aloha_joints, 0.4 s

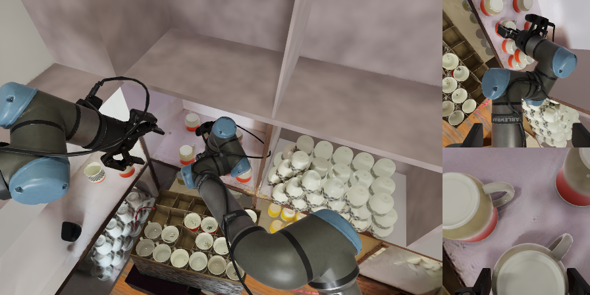R joints -46 -147 -54 -49 93 -7, 737 240 44, 23 29 -93, 78 -63 0, 76. L joints -52 -64 -100 -97 52 -22, 439 272 461, 50 -39 -77, 67 -39 63, 87. Camera 80 -20 1002, 59 19 -78, 30 -95 0
[-0.906, -1.116, -1.745, -1.696, 0.909, -0.387, 0.99, -0.806, -2.559, -0.944, -0.861, 1.631, -0.119, 0.87]

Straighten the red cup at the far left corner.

[-0.906, -1.116, -1.745, -1.696, 0.909, -0.387, 1.00, -0.804, -2.543, -0.959, -0.867, 1.622, -0.117, 1.00]
